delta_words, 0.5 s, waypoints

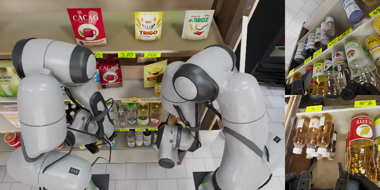R 168 1005 572, 19 49 85, -98 8 17, 44. L -178 1037 539, 36 77 52, -76 -9 65, 65. Camera 872, 0 80 61, 100 0 0

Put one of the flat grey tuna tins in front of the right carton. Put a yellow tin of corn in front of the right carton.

R left 12 down 100 away 7 tipnear 5 ccw 2 tipleft 1 open 44 L left 50 down 76 away 10 tipnear 1 ccw 6 tipright 1 open 23
